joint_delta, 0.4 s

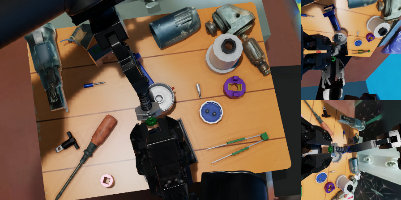R joints -9 -29 58 -132 -60 41 -69, 311 31 142, 70 24 -67, 34 -94 1, 24. L joints -87 19 -111 -60 63 52 -75, 394 63 164, -57 -45 -69, -67 -24 70, 7. Camera 192 28 1016, 19 1 -98, 7 -100 0

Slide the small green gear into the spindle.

R494506501520508493516487 L500500500500500500500493
